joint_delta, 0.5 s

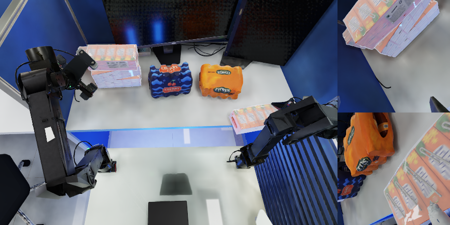R joints -80 82 57 -93 -53 -52, 165 -428 167, 72 40 -57, -34 -51 -79, 88. L joints 19 55 79 -67 14 58, 253 341 307, 70 -1 -72, -51 -70 -49, 87. Camera -181 38 828, 47 -2 -88, -3 -100 1

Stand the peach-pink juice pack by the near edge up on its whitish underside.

R292748307653432407500 L500500500500500500501
